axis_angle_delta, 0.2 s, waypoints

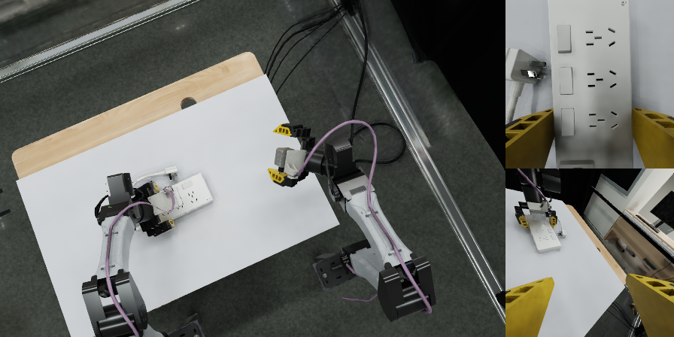R 339 -192 197, 65 66 -39, 76 -49 43, 94. L 361 140 20, 4 -41 -91, -100 0 -4, 86. Camera 125 -34 1295, 18 -8 -98, -42 -91 0

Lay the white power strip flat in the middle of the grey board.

right position: 0.0 0.0 0.0; gripper: 9.4
left position: -1.0 0.1 -0.4; rotation: 0.03 1.00 0.00 2.9; gripper: 4.6
